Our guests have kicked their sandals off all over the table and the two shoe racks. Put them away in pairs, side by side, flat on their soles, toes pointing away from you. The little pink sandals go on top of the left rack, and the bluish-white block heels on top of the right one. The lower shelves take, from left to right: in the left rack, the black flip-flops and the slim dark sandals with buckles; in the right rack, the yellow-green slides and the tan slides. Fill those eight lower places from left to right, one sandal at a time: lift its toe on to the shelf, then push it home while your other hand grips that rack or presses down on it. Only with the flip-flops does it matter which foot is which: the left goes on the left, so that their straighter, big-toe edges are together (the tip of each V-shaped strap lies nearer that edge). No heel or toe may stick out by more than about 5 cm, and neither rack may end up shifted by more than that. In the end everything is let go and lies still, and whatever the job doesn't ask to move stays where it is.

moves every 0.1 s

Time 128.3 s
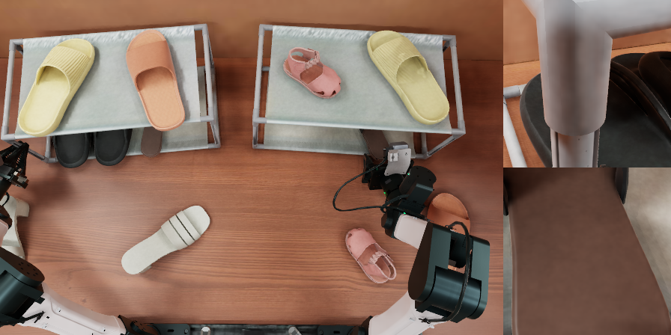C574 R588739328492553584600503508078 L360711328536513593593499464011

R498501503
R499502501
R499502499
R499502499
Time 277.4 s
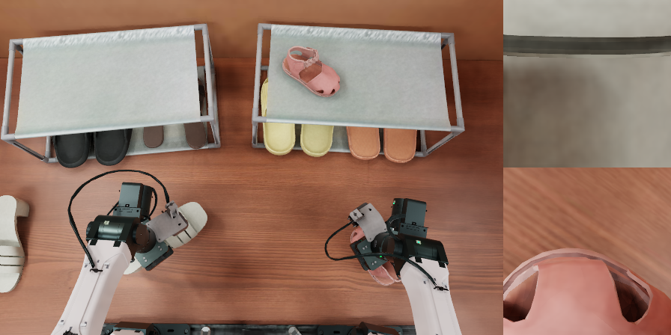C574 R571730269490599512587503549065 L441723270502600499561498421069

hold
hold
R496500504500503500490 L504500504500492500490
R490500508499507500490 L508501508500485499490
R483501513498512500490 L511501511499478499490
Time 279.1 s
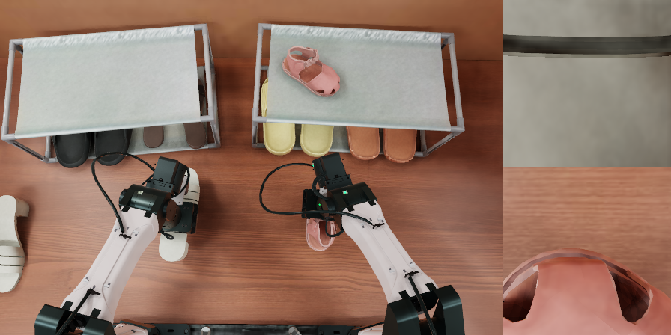C574 R543730291496599512599506485065 L455723283503600502600497498069

R476509519497527499490 L517507512498471499490
R476509519497527498490 L518508511499471500490
R475509519498527498490 L518509510499471500490
R475509519498527498490 L517509510499470500490
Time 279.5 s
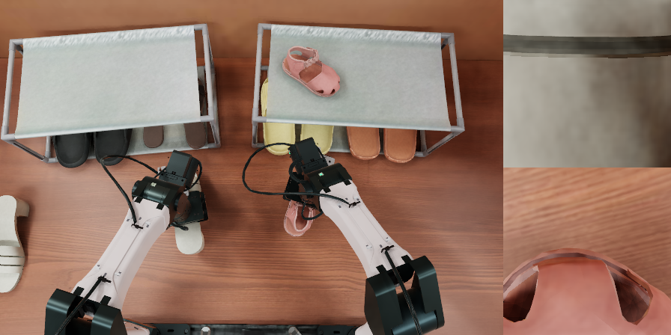C574 R534730298499599511592505462065 L460723286503600503597496525069

R476508519498527498490 L515510510498470500490
R476509519498528498490 L514510509498470501490
R475509519499528499490 L513511508498471501490
R476510517499529498490 L510516505498477501490
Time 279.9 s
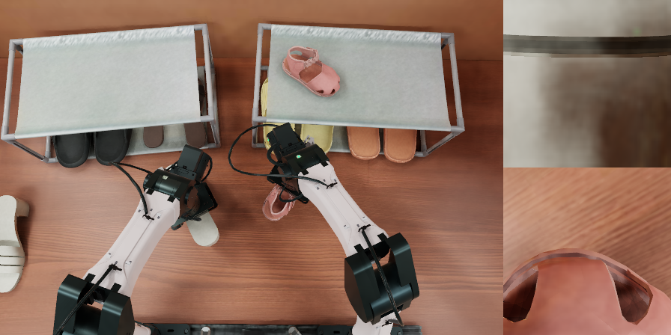C574 R525730305501600509579505439065 L464724289503600503586496551069

R479511515498529497490 L507521503498483501490
R486518510499524497490 L504525500498490501490
R492524506500518497490 L502528497497495501490
R498522501499512497490 L500525492496498502490
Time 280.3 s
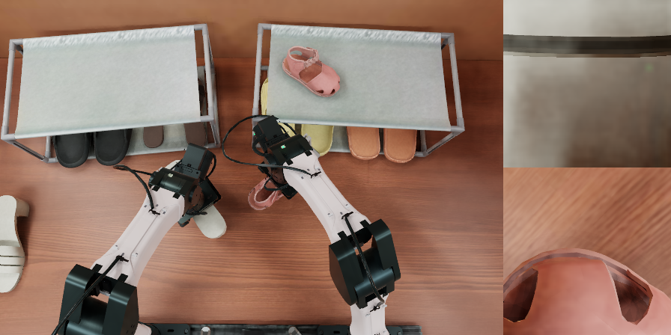C574 R520732308503600507564503423065 L466728292504600506580493560069

R499522501499507497490 L498525487494499502490
R499521501499503497490 L498522488495500502490
R500522500499501497490 L499522489495500502490
R501522499499501497490 L499521489495500502490
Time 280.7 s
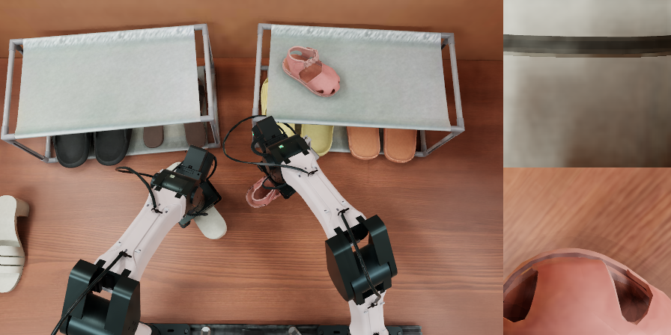C574 R520735309503600508561504421065 L466731292503600506580494560069

R501523497498500496490 L498519489495500502490
R503525494497500496490 L498517489495500502490
R503527493497500496490 L499516489495500502490
R504525492496500496490 L499516489495500502490
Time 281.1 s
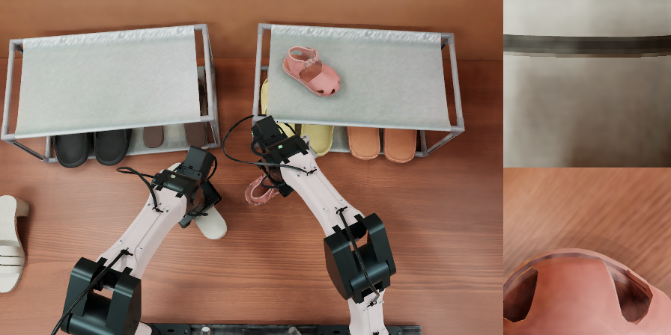C574 R519736311502600510561506421065 L466732292503600505579494560069

R505524489495500495490 L499515489495500502490
R505522489495500495490 L499515489496500502490
R505521490496500495490 L499512491496500502490
R505520490496500496490 L499507494
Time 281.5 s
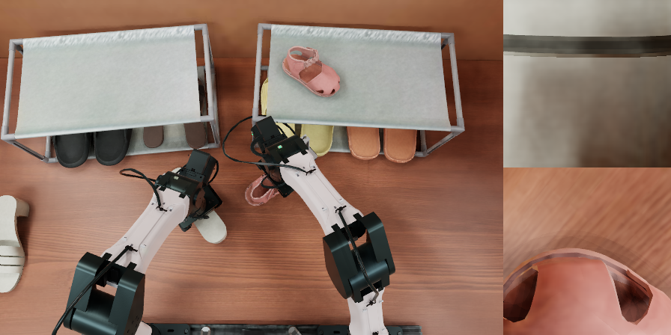C574 R519737310503600509561505421065 L466735289502600502579497561069

R505520490496500496490 L499502498
R503517492497500496490
R502510495
R501503499
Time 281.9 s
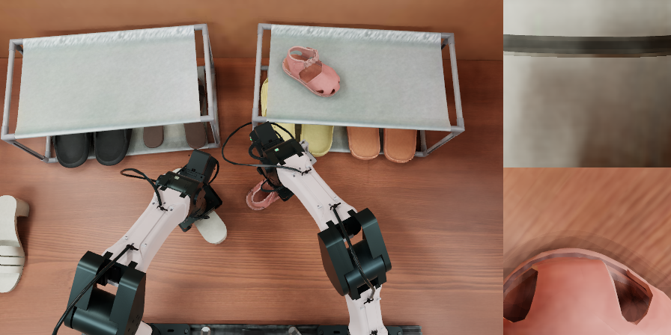C574 R520742308506600506561501421065 L466735289502600501579498561069

hold
hold
hold
R500501499499500500516 L499500500500500500516
R500501499499500500516 L499500500500500500516
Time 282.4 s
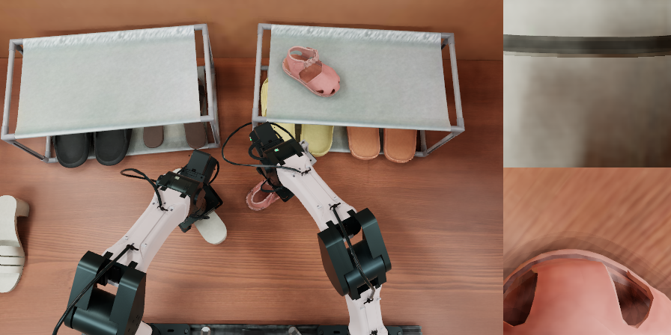C574 R520742308506600506561501421074 L466735289502600501579498561077

R500501499499500500512 L499500500500500500513
hold
hold
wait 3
R499491501 L500493500
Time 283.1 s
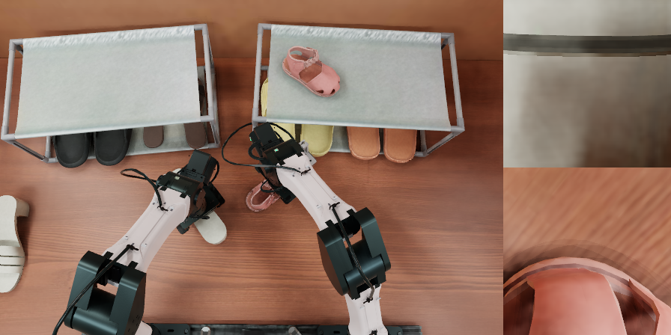C574 R520742308507600506561500421080 L466735289501600501579498561083

R499484501 L500485500
R497462502 L501464502
R493441506504500502500 L503443508504500499500
R491437509507500504500 L506445514510505497500
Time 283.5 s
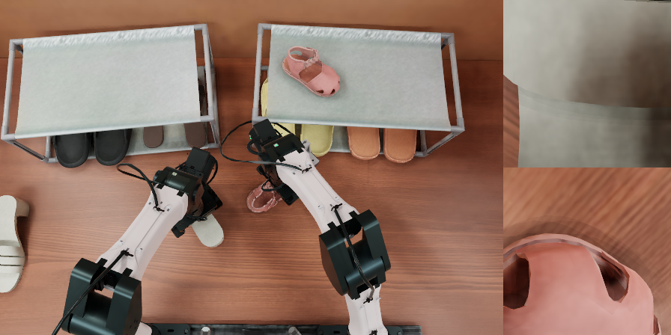C574 R521735305510599499561493421080 L464727286499600496580503561083

R490439511509499505500 L509459517514510496500
R495444509514493505500 L511477511513516497500
R500449508519488505500 L513485507513521498500
R507451506520482503500 L515488505514523498500
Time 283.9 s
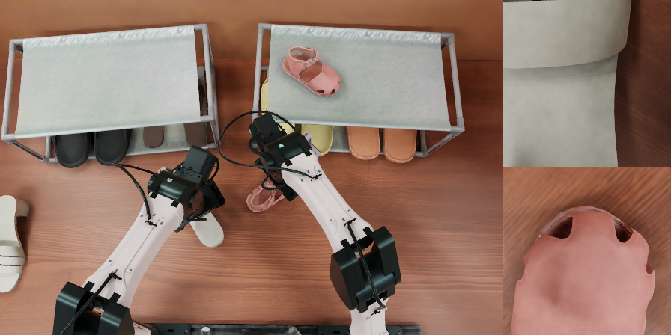C574 R520723307505599511565505424080 L468720289503600508587493549083

R513455504518479501500 L514490502513525498500
R517459507516476499500 L515491502513525499508
R521461509515475498500 L515492501513525499508
R523460512515475499512 L516491500513526499500
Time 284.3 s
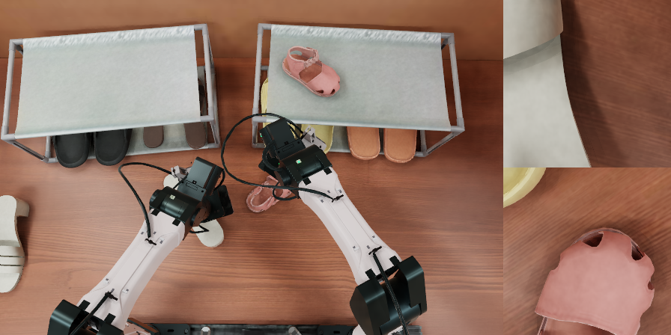C574 R523714309500596527579517442083 L472719289509598520596486526091

R525459514514476499512 L516491500513526499500
R523460513514475499506 L517491501514526499500
R520461512514474500500 L518491500514526499500
R519462511514474500500 L518491500513526499500
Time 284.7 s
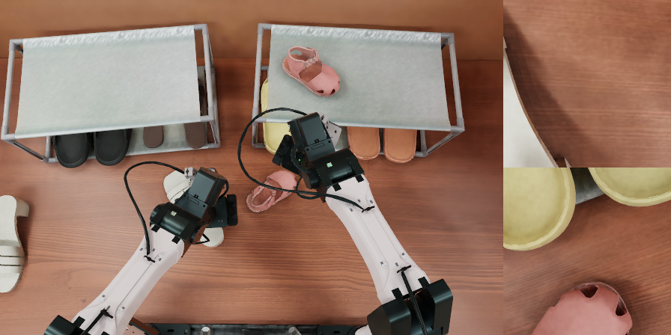C574 R531705315493592539590523462092 L477719289516594530599483501091

R518462511514474501500 L519491499513526499500
R517462511514473501500 L520491499513526499500
R517463510515472501500 L520491498513526499500
R516464510516471501500 L521490498513526498500
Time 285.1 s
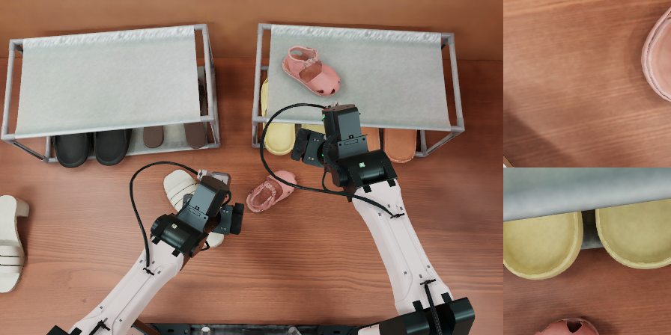C574 R539697320484586548595526485092 L481718289524589538596485476091

R515464510516471501500 L522490498513527498500
R514466510517471501500 L522490497513527498500
R512466511518470502500 L523491497513527498500
R511465512519470502500 L523491496514527498500
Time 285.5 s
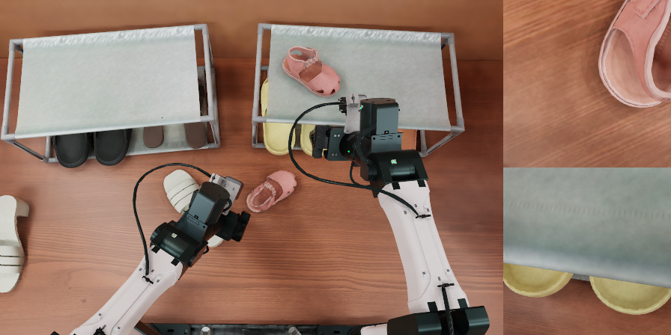C574 R546693325471581552596528510092 L486717290534583543587488453091

R510464513520470503500 L523490496514528498500
R509464517522471503500 L523490495514528499500
R509465520523471503500 L524489495514528498500
R509472520522471503500 L519490495510521498500
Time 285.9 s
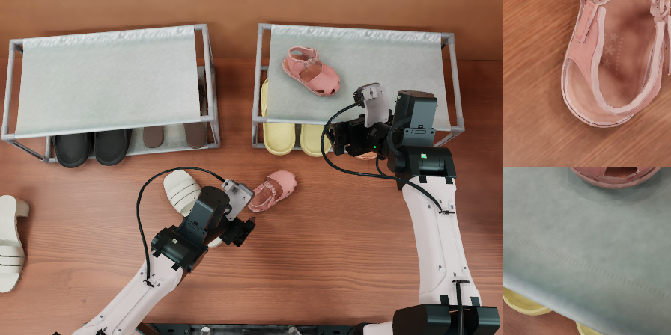C574 R552688331457571555589526536092 L491716289545578544574495433091

R509473521522472504500 L513491495506514498500
R509473522524472504500 L510491496504509498500
R508471521525473504500 L509490497504506497500
R504474514520479503500 L508490498503505497500
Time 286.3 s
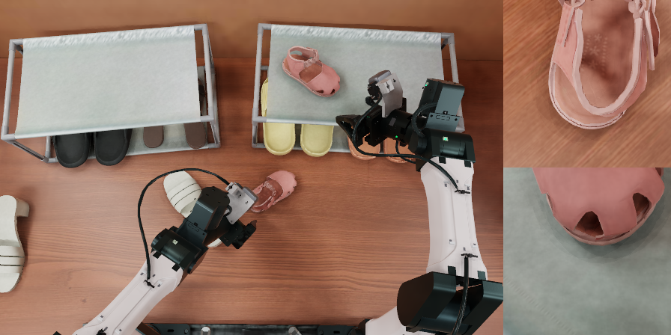C574 R557686338442561555578522558092 L492716289547577543569497428091

R503474511520481503500 L507490498503505497500
R504474511519483504500 L506492499502504497500
R506476511518484504500 L505495500501502498500
R505480508515487503500 L503498500
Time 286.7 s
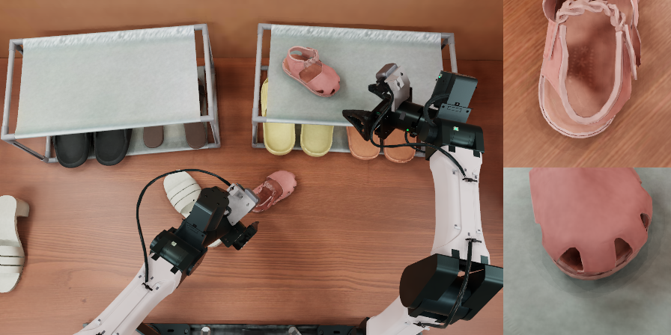C574 R559684343434553553569515570092 L494715288550575542567497426091

R504480505514489503500 L501498500
R504479504513490503500 L500499501
R506480505513490503500 L500499501
R507481506513490503500 L500499501
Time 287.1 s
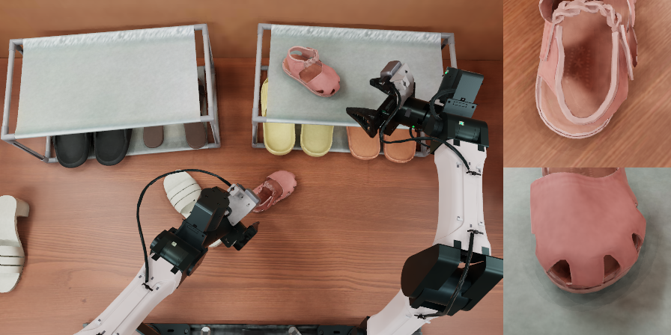C574 R560683345429547552563511577092 L494715288551575542566497425091

R506482505513490503500 L500499502
R505482504512491503500 L500499501
R503482502510493502500 L500499501
R502482500509495502500
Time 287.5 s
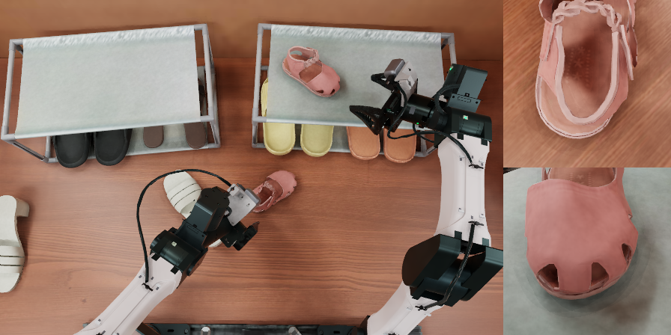C574 R561683347425544550559508581092 L494715288551575542566497425091

R502483499508497502500
R503483499507497502500
R503485498505498502500
R503486498505498502500
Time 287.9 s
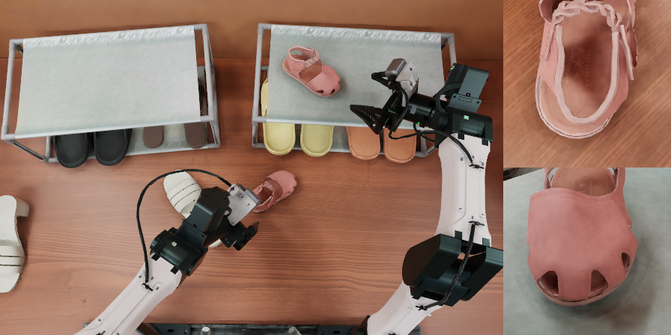C574 R562682347424542550558506581092 L494715288551575542566497425091

R502487498504498501500
R501488499504498500500
R500490500503499500500
R500496500
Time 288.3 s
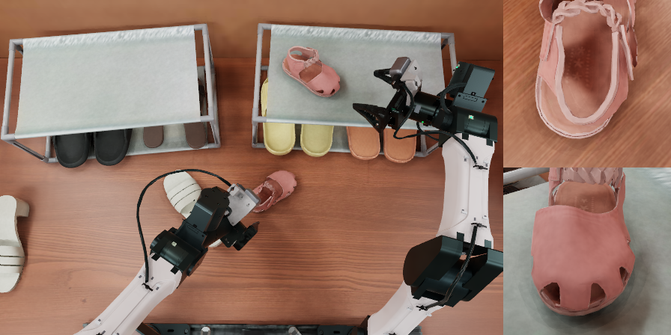C574 R562679347423539550556504583092 L494715288551575542567497425091

hold
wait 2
R489504507 L506511508501502500500
R477509515 L511523514501504500500
R469517517497501501500 L513538515498505502500
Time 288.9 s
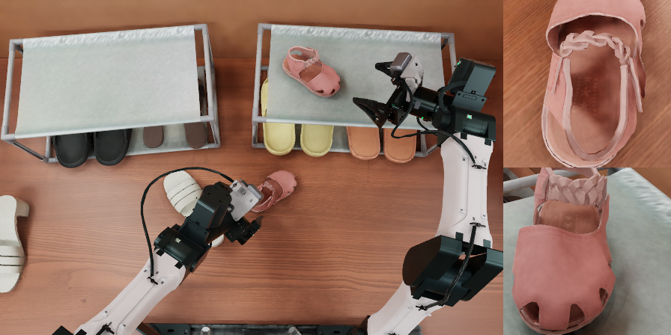C574 R560676350424536553556496583092 L497717292553573545566498425091

R461530517493501501500 L512547511496507503500
R462542518490502502500 L513545511497508502500
R468549518488503502500 L514542510498508502500
R476549514487503501500 L511536506498507502500
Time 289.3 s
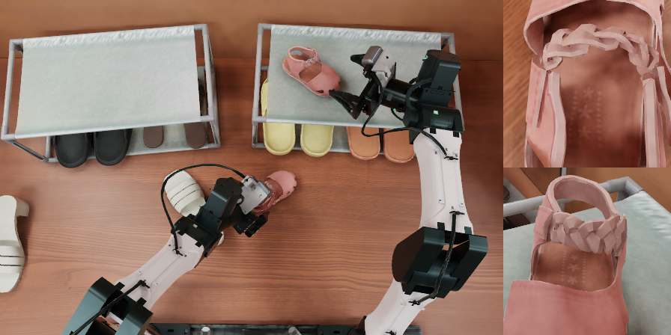C574 R549681357422535552555496584092 L501730297554574541563498422091

R481544511488503501500 L508530504498507501500
R486536508491503500500 L507524502498506501500
R487533506492503500500 L506521501498506501500
R488532504492502500500 L504519500498505501500
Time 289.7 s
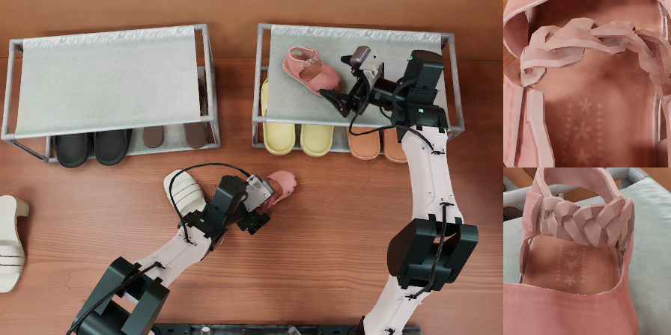C574 R546685359423536553556497583092 L504735299555574539560498420091

R489533504492502500500 L503518500499504501500
R490532503492502500500 L503516499499504501500
R491531502492502500500 L502515498498504501500
R492529501492501500500 L501513498498503501500
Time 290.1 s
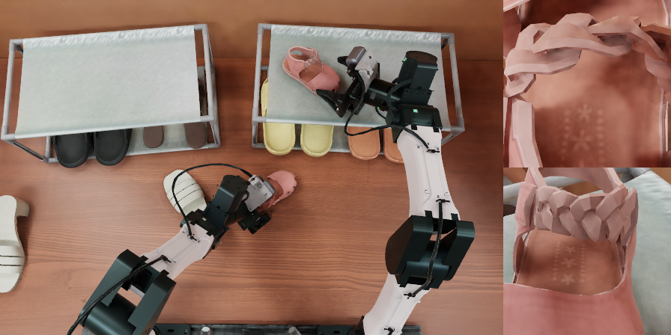C574 R545688360423536553556498583092 L504738299555574539559498419091

R492527500492501500500 L501511498498503501500
R493525500493501500500 L500510497498502501500
R493523500493501500500 L500510497498502501500
R493523499493501500500 L499510497498502501500
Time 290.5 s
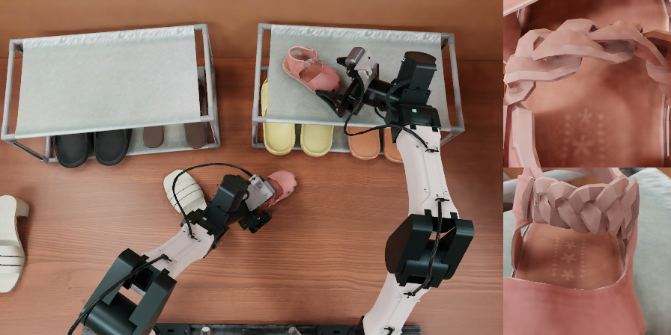C574 R545689361423536553556499583092 L505738299556574539558498419091

R493523500493501500500 L499510497498502501500
R494520499494501500500 L499508497498502501500
R497514500496501500500 L500505498
R500503500498501500460 L500500499499501500460
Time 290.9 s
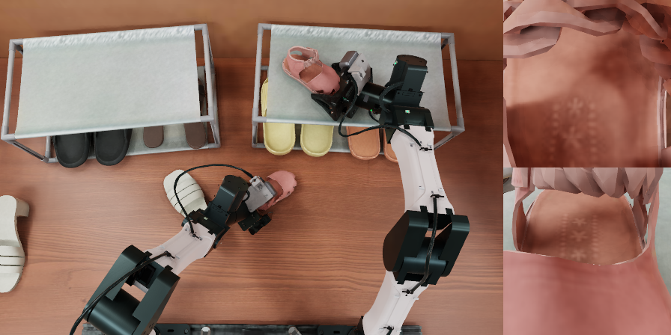C574 R543694360423539551556503582082 L505740299556575536557498418080

R501499500500501499460 L500497499500501500460
R500498500500500499476 L500497500500500500472
R500498500500500500482 L500497500500500500483
R500493500500500500483 L500492500500500500484
